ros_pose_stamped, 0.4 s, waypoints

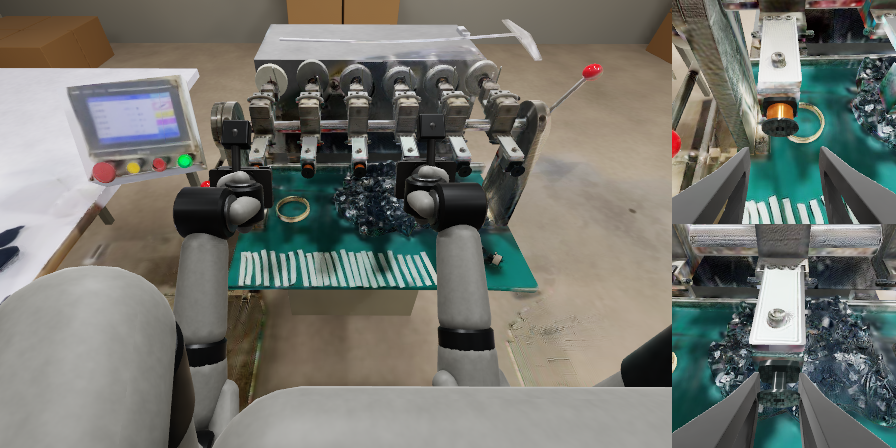R 600 -94 235, 91 3 -42, 3 -100 -1, 23. L 569 216 234, 88 0 -48, -1 -100 0, 44. Base. Camera 63 58 629, 70 0 -71, 0 -100 0
right_pose: {position: {x: 0.6003, y: -0.0936, z: 0.2347}, orientation: {x: -0.843, y: -0.009, z: -0.538, w: 0.012}}
right_gripper: {position: 0.0234}
left_pose: {position: {x: 0.5692, y: 0.2161, z: 0.2335}, orientation: {x: -0.859, y: 0.003, z: -0.512, w: 0.000}}
left_gripper: {position: 0.0441}
base: {forward: 0.0000, left: 0.0000, turn_left: 0.000}

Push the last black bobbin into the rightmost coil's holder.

right_pose: {position: {x: 0.6015, y: -0.0927, z: 0.2330}, orientation: {x: -0.844, y: -0.011, z: -0.536, w: 0.011}}
right_gripper: {position: 0.0424}
left_pose: {position: {x: 0.5692, y: 0.2161, z: 0.2335}, orientation: {x: -0.858, y: 0.003, z: -0.513, w: 0.000}}
left_gripper: {position: 0.0439}
